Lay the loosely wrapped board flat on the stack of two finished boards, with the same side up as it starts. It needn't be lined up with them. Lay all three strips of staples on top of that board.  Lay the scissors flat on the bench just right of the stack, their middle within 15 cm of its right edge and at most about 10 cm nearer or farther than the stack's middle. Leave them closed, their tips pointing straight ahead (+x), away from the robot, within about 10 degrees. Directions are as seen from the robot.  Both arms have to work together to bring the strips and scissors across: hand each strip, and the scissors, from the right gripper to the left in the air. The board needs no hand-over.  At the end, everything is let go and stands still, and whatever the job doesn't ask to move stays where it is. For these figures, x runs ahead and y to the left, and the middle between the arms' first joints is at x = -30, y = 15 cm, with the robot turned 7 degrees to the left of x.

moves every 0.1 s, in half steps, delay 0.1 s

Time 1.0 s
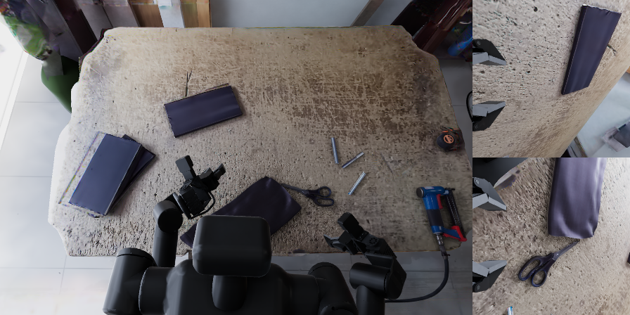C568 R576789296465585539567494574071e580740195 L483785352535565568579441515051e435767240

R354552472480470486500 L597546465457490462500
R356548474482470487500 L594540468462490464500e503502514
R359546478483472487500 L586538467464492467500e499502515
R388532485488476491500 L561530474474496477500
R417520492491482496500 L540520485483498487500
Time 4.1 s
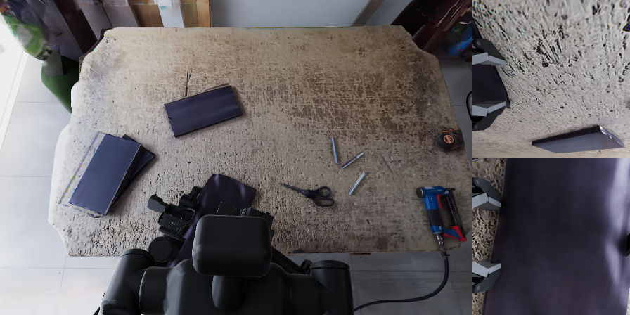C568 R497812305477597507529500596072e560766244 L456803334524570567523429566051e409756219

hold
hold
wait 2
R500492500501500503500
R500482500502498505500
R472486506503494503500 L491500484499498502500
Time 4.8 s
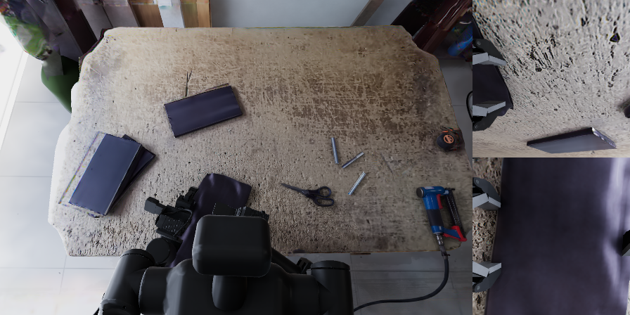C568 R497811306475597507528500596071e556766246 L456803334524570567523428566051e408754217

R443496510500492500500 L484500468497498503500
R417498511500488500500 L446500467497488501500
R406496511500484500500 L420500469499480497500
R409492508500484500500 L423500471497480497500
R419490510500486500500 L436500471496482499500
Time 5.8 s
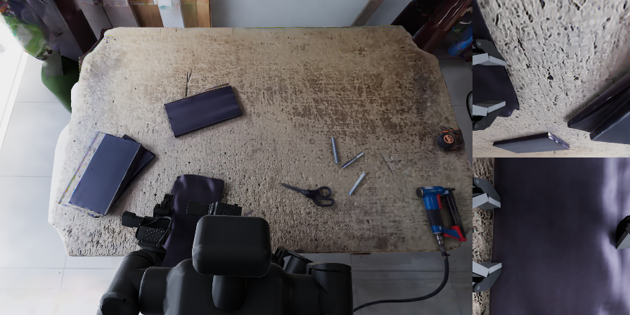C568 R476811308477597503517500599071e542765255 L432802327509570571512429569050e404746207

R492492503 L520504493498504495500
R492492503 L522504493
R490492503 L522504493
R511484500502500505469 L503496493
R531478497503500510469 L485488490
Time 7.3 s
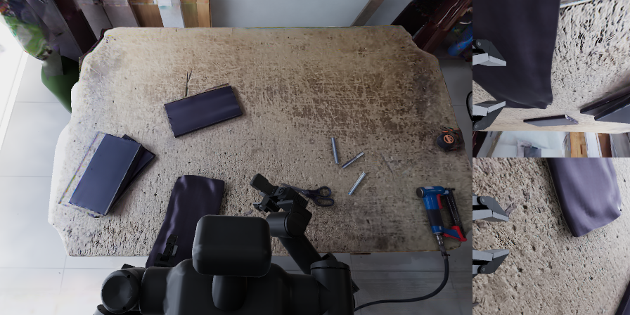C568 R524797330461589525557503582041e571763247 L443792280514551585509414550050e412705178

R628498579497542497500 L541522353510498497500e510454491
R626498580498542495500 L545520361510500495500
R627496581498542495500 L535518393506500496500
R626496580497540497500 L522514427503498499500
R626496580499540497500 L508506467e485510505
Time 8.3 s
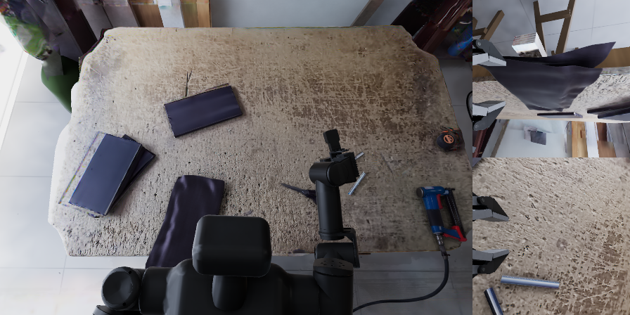C568 R589799369492592538598500521041e572755276 L452796250514543589506410542050e414698177

R582490559497528501500 Le477512508
R559490542500520500500 L504500501
R526494523502510501500
R505496508
R499498504
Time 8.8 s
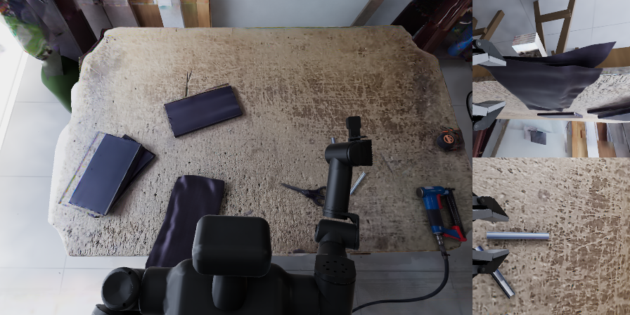C568 R602798377498593538600500506041e572748288 L452796250514543589506410542050e412699177

hold
hold
hold
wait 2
R499522504 L499512504513502499500
R500542506 L497524507527502496500
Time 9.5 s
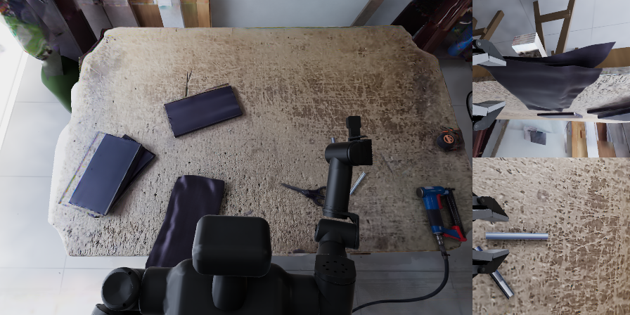C568 R602799378498592538600499506041e571748289 L452796250515539591506408539050e412704179

R497554503 L494546515543504493500
R499556504 L492560521555504491500
R499542504 L495554541545502496500
R497528501 L502540561531502497500e509598544
R499512502 L509518566518502498500e495562536
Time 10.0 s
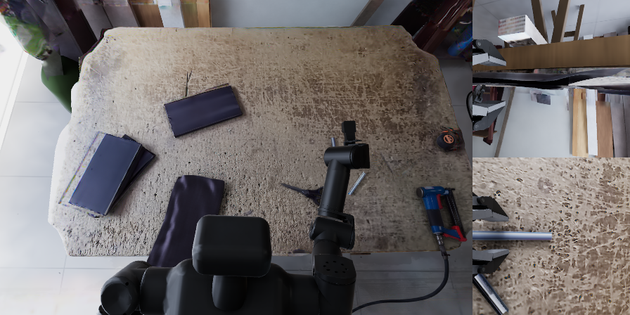C568 R602810379498592538600500506041e568748289 L451807256518503598500400503050e416724184

R498504499 L514506565506502500500
Re517498496 L513498556
Re519498495 L511496549
R508500495 L506496528
R506502496 L503498510e491506507
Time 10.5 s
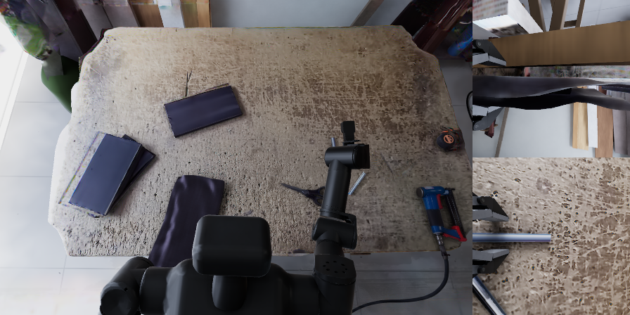C568 R602810379498592538600500506041e570748289 L453807269519500598500400500050e416732188

Le490502505
hold
hold
hold
R502502501
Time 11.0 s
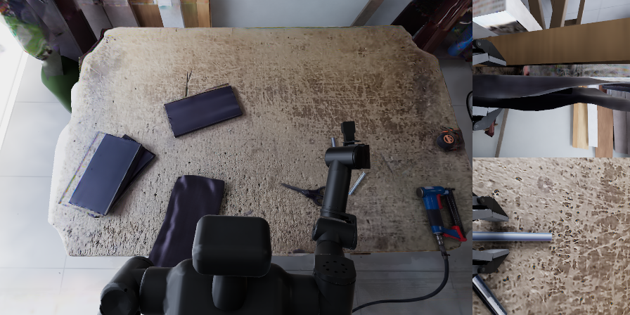C568 R602811379497592538600500506041e570748289 L454807269519500598500400500050e415733189

R500506500
R500500500
R500500500
hold
hold
R500500500500500500460 L500500500500500500460
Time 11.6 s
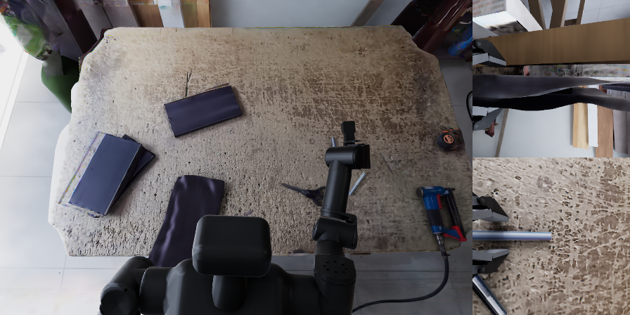C568 R602811380498592538600500506041e570748289 L454807269519500598500400500050e415733189

R500498500500500500460 L500500500500500500460
R499502497500500500472 L500500500500500500470
R499504497500500500489 L500498500500500500488
R491482496500500500489 L494476500500500500490
R481458493500500500489 L489454500500500500490
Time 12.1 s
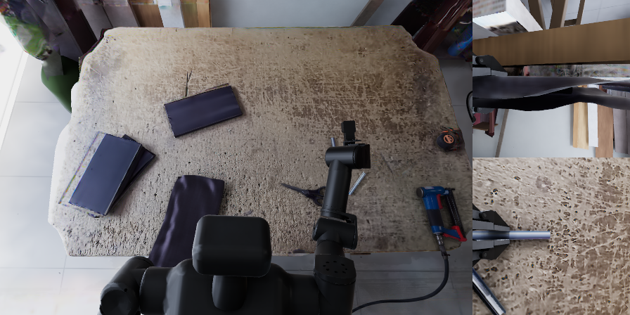C568 R601810379497593538600501506013e571748288 L453807269519501598500400501020e413730188

R459426495503494499490 L477420504502500501490
R441406492505488498490 L469400507e446426484
R408422484509470493490 L444410528503494499490
R385442477512454490490 L426428547501490498490
R367462466512448492490 L410458568502486501490
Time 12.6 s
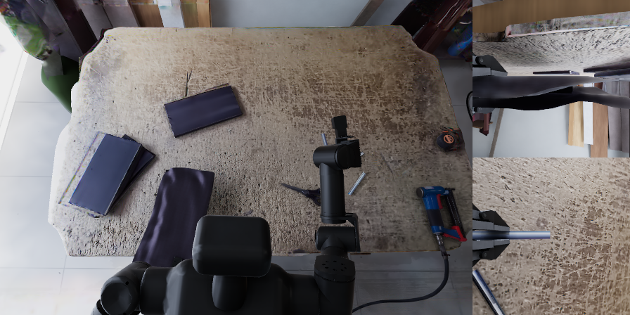C568 R582792375492591541597498525013e573752282 L442788274514502599499400502020e403719187

R365468465512446492490 L406480577504484501490
R364470465512444492490 L404490583504484501490
R364468465514444491490e485522466 L405488590506486502490
R363466467514444492490e478520472 L405488590506486502490e492526516
R355470464512446496490 L405488590506484502490e498530516
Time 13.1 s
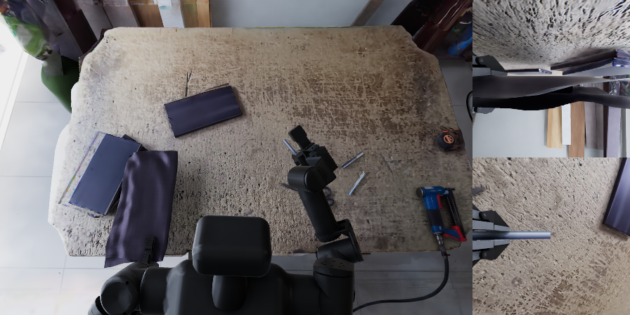C568 R547784366477587543573486567013e573757273 L417788294500503600499400503020e396720192

R360466468514446492490 L402488589507482503490
R359464465514444492490 L401488590507484503490
R359462465515444495490 L403488591506484502490
R360460468515446495490 L402486593506484502490
R362462468513446494490e488484543 L415494581506486502490e501548537
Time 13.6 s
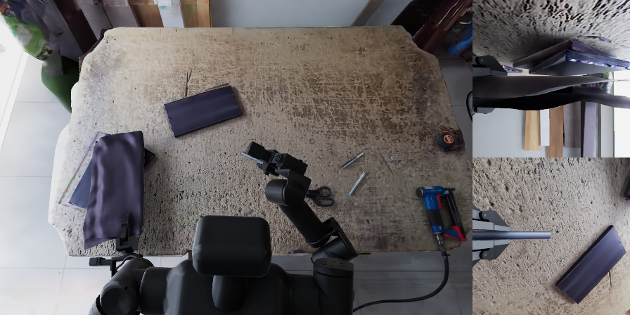C568 R512776357463585538532474591013e570757273 L392789315483503598498400503020e394729198

R366460470514448492490e487478551 L427500573505488504490e507550537
R403466480513460494490 L458514544506492502490
R430476486510472497490 L481518523506498502490
R468486494504488500490 L496524509
R485490499e508486518 L498522506
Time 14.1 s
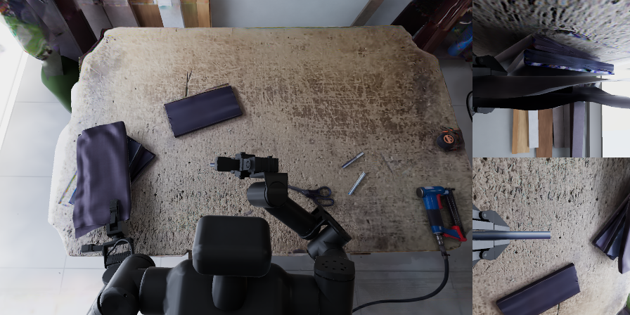C568 R490771352455584531503466594013e567755281 L382795324478502598500400502020e394737205

R496494500e511488515 L500510504
R501492503 L503504503
R499492502
R499492502
R499494502
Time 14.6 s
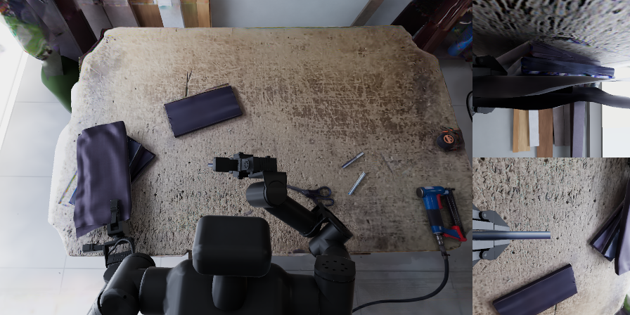C568 R490771352455584531503466594012e568753282 L381796324478500598501400500020e394739207

hold
hold
hold
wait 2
L500498500500500500533
L500496500500500500533
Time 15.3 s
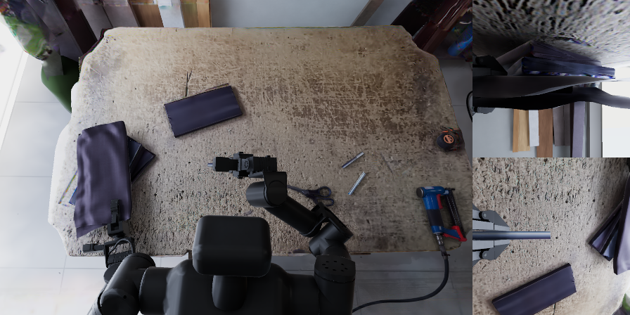C568 R490770352455583531502466594012e568753282 L382796324478500598500400500026e395739206

L498496499500500500525
L496498499500498500508
L500500477
L506500457
L509500437
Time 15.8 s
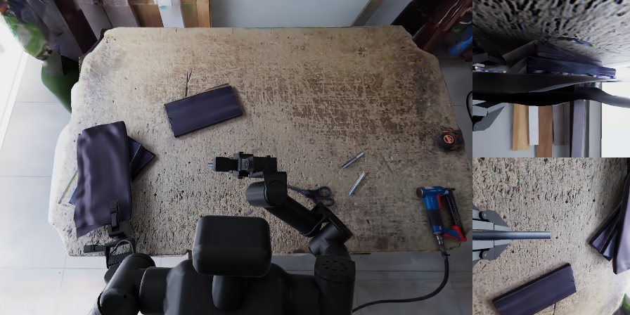C568 R490770352455583531502466594012e568753282 L383795321478500597499400500051e396737204

L513498428
L516476442
L519452462
L534418479501504509500
L547400484502510516500e515446454
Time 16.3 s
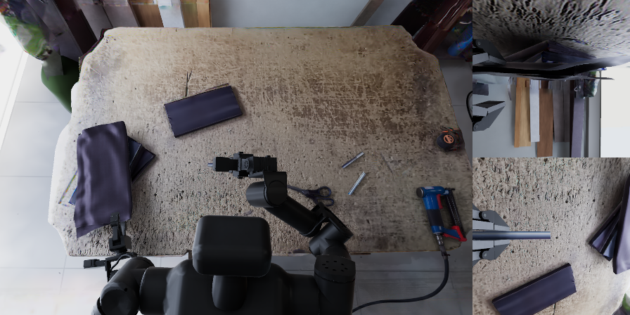C568 R490770352455583531503466594012e568753282 L390785310479499598502400499051e397729196

L557426503509522531500e507476481
L559458520515530544500
L564478535519536552500
L568482541521538557500
L567484543521540557500
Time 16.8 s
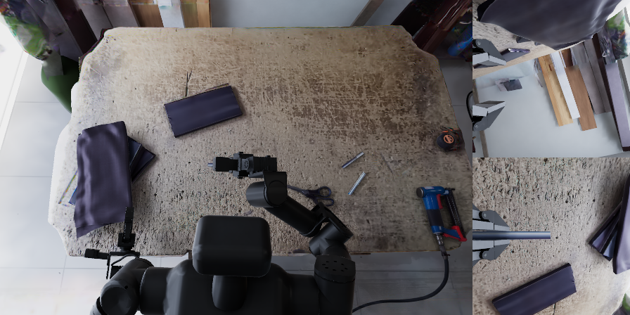C568 R490770352455583531503466594013e568753282 L407773315511484598539410480051e394727197

L566482545521540557500
L566480545521540557500
L566482545521540557500
L564480544521540557500e460508560
L564480544521540557500e459502563
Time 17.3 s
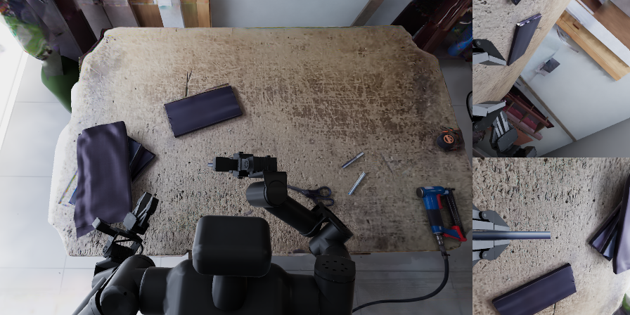C568 R490770352455583531503466594013e568753282 L427769325556485582564445446051e383730212

L562478545523540558500
L564478546523542556500
L567476547523542556500
L568474546523542558500
L569472544525542559500
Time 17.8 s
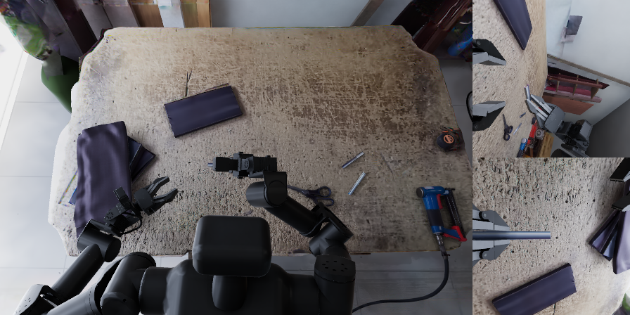C568 R490770352455583531503466594013e568753282 L444767335583511554555490417051e372727233

L569472544525542557500
L570472546523542556500
L569468548525544557500
L569466550525542552500
L570464553524536548500
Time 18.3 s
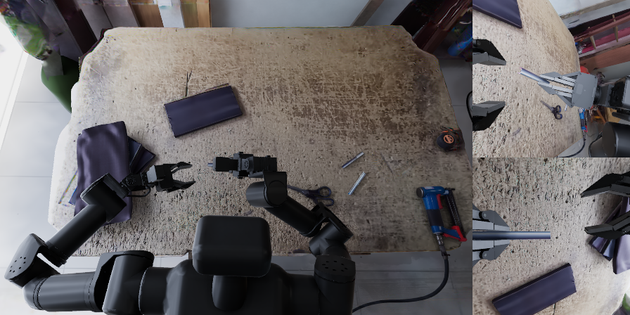C568 R490770352455583531503466594013e568753282 L460766344583550525515524404051e369724258

L579482545520526531500
L584500539514516514500
L569520522505508504500
L553522514
L525512507
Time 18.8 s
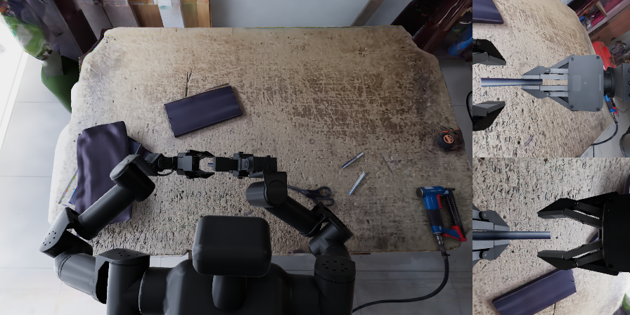C568 R490770352455583531503466594013e568753282 L477768351577561520497534406051e379734274

L507502503
L499498504
hold
hold
L499500502500498500460
L499500502500498500460
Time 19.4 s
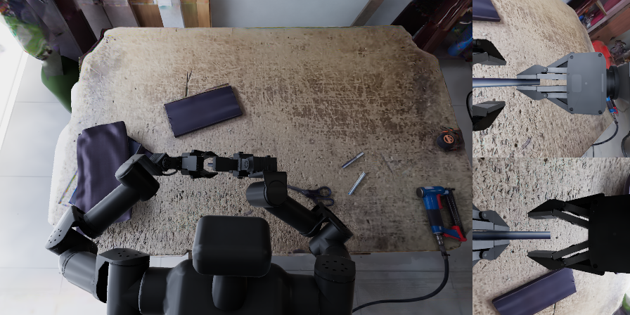C568 R490770352455583531503466594013e568753282 L478769352577561520498534406040e381736275

L500498500500500500460
L501498498500500500479
L500500500500500500489
L500500500500500500489
L500500500500500500489
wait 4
R500502500500500500529
R500502500500500500529
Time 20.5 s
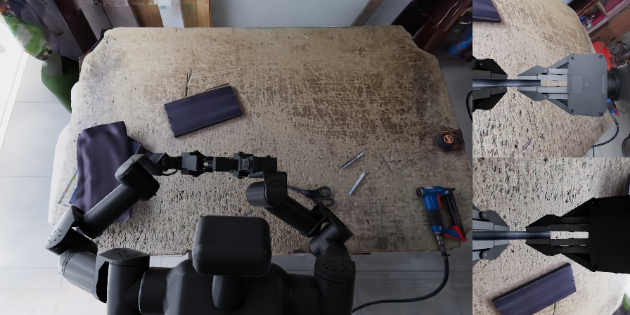C568 R490770352455583532503466594017e568753282 L478769352577561520498534406013e381736275

R500500500500500500523
R500500500500500500507
hold
hold
hold
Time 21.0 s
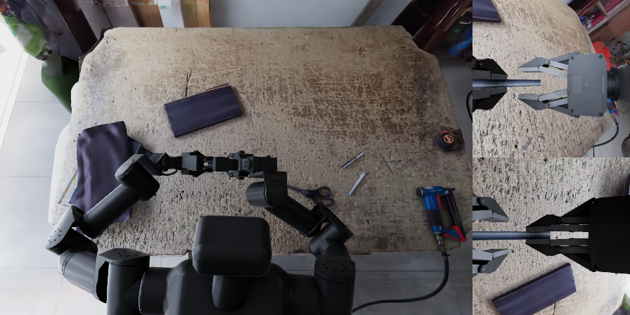C568 R490770352455583532503466594040e570753281 L478769352577561520498534406013e380736275

hold
R519488495
R538474489
R578476487499512502500 L479498498
R609486484499524504500 L456496498
R631514484496536505500 L410502500498486499490
R638534487495544507500e565508416 L379508498497472497490
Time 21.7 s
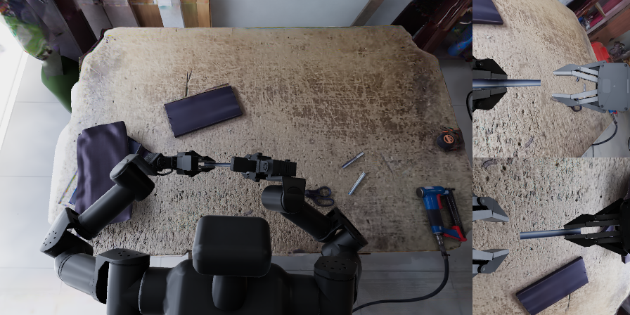C568 R511767349458583537518467593040e579753273 L470767352577559523502534406013e375729270

R641546485493546508500e551510406 L359518493494456493490
R641544485493546506500 L356528485490446492490
R641544485493548508500 L369536478489452496490
R582528487494528504500 L415534476489470500490
R586528488496528505500 L408536477487464495490e497502424
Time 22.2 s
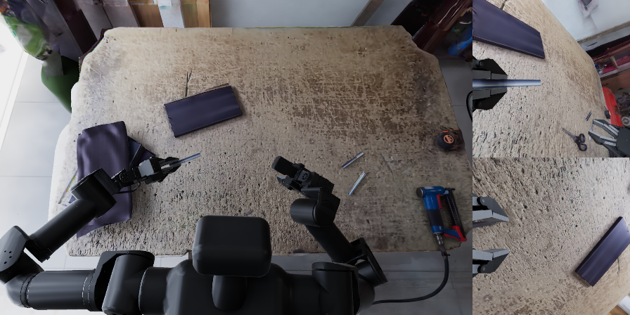C568 R543777347469583547552474581040e588755253 L440768352567554551541530414013e363710252

R558516494499520504500 L433530480489472496490e507544421
R583526489496532505500 L408526482491460490490
R613534490496544509500e468520445 L385516488494450489490
R641544485496558511500e453524443 L358522486492438486490
R642546486495564513500 L359518489492438486490
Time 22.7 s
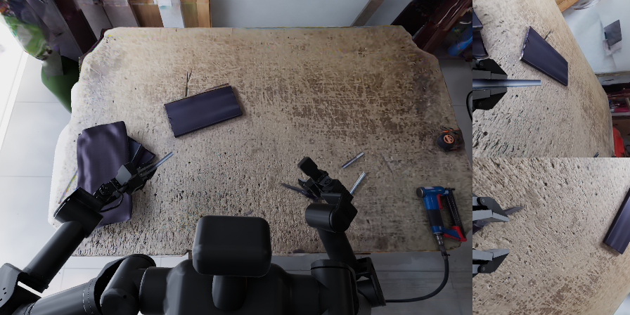C568 R568783345481582554578479559040e583758243 L413773350547553570574520435013e367717233

R638542487499570515500 L359518487492440486490
R634538487501574515500 L359518489492440488490e541540443
R615536486502576518500 L357518488492438488490e539544459
R603528495504578517500 L359510493496438488490
R587524497507576516500 L367514494496444488490
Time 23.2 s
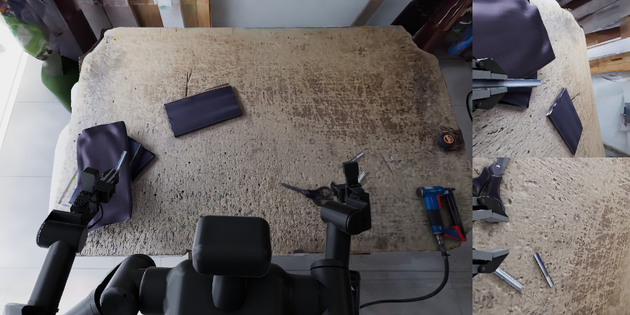C568 R601794341510581557600491497040e568764243 L377778347510556582598506484013e375726220

R582520499507572516500 L376518493496448488490
R558516499505554515500 L418534496497466492490
R540508502505538510500 L459550501500484496490
R518502503502518505500 L487550501499494497490
R506498502 L498542499
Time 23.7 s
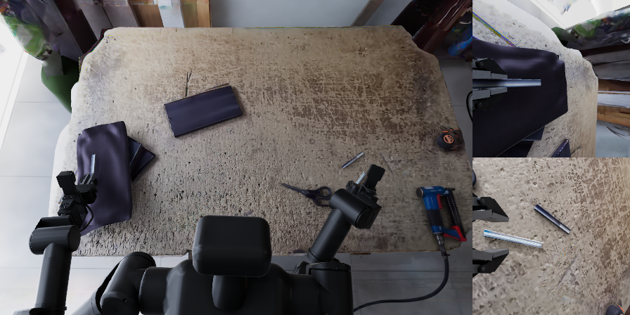C568 R615797341526581552590500456040e555765256 L359788346492558581599500510013e379732220

L502520501e509516504
L502508501e508512501
hold
hold
hold
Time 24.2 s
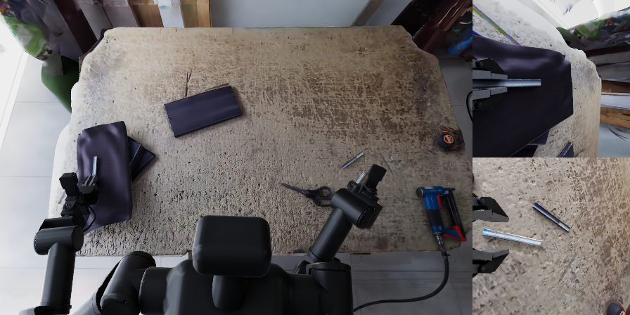C568 R616797341526581552590500456040e556765256 L359790346492558581599500510013e380735221

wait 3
R501518503 L500500500500500500521
R503538508 L501500498500500500521
R502554505 L501500498500500500516
R505558504 L500500500500500500505
R504544501 L501476496
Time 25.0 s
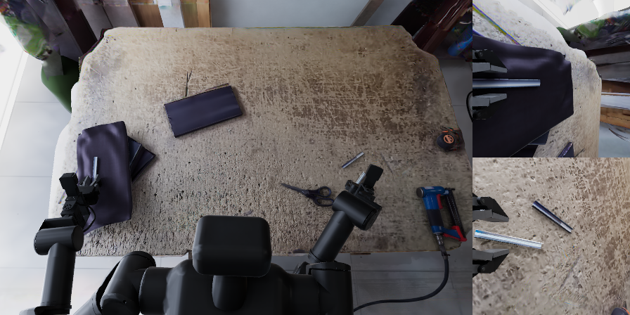C568 R616806344526581553590500456040e556765255 L359790346492558581599500510031e380734220

R503530497 L501450492
R501514498 L500436489
R500508496 L498438489
Re510500485 L498464493
Re509500487 L497490497
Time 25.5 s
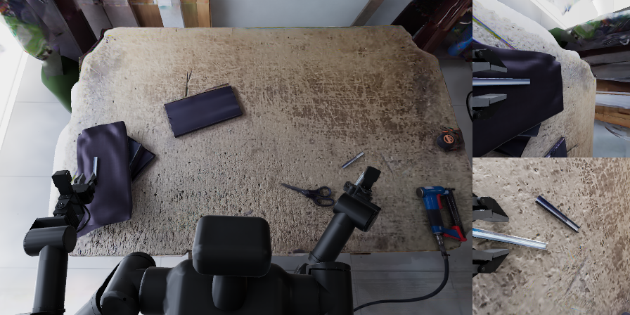C568 R616810344525581553590501455040e556766254 L359778344492558581600500510032e379731218

R504500495
hold
hold
hold
hold
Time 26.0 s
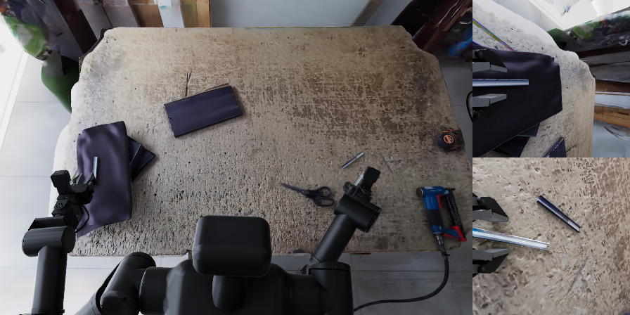C568 R616810343526581552590500456040e557766253 L359778344492558581599500510032e379731217

hold
hold
R503500499503500499460 L500500500500500500508
R501500498502500501460 L500498500500500500508
R499502497500500500473 L500498500500500500505
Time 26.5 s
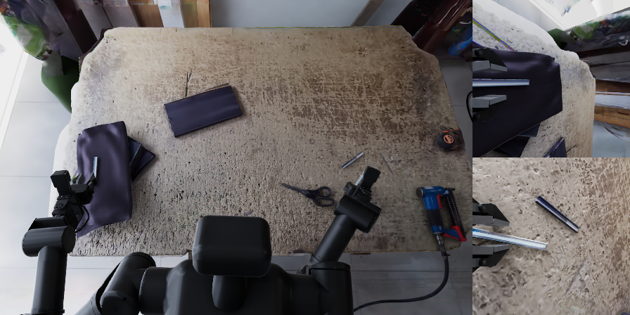C568 R617809343526580553590500456013e557766252 L359778344492558581599500510038e379731217

R498502499500500500489
R498502499500500500489
R498502499500500500489
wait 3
R489482500 L516498502501506503500
R480462501 L531496503503512503500
R463428507501490498490 L561494504505526504500
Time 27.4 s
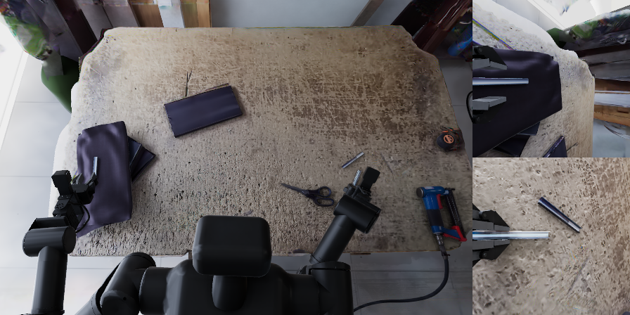C568 R614807342526581552589500455013e558766251 L362777344494557582600501506039e379730217

R448406512501484496490 L580490505504534506500
R437420514504462489490 L597488505506542507500
R409442519504440489490 L607486505507546509500
R418468503499432485490 L610490504505546508500
R418480501500428483490 L614488505506548507500
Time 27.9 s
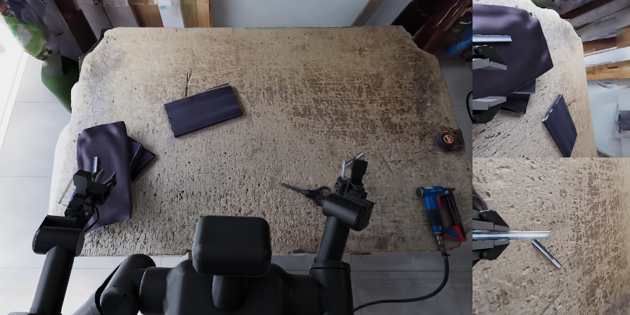C568 R596791346509579561600495493013e567764246 L386773346521552583595509470039e376725217

R407480503502428484490 L612488504505548508500
R396480503501428485490 L612488504505548508500
R382476506503428486490 L612484504507548509500e480494542
R375472508505430487490e548478508 L611484506507548509500e479496550
R369470507506436490490e533484526 L612480509508548507500
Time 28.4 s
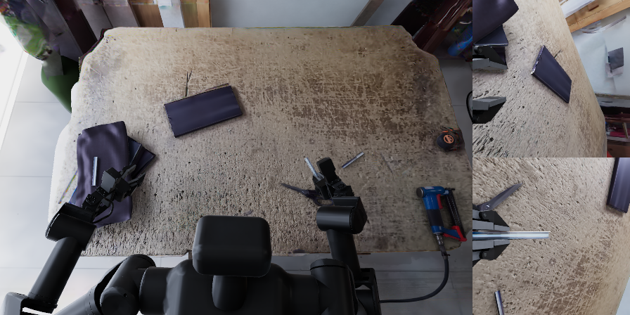C568 R567785347478578558582483554013e585758240 L414770346551551570573518434039e370721227

R367468511508442490490 L612480509508548507500
R365466512509446493490 L610482508508548507500
R365466512509448493490 L609482507509548510500
R366464513509450493490 L606482509509548510500
R368464516511452494490 L606480509509548510500
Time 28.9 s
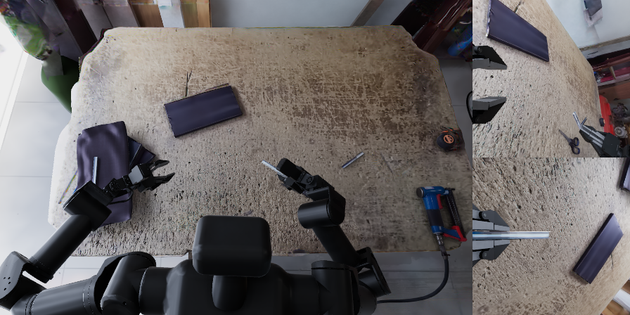C568 R532779349456577547547475585013e589755253 L443767347573551546538526411039e366719247

R368464516510454495490 L602478513511546511500e525552580
R366464515510454495490 L609470518512548509500e547596572
R368462516510456495490 L608472525512538502500
R375464514508458497490 L594482528511526500500
R406472511508468497490 L576504521504514500500
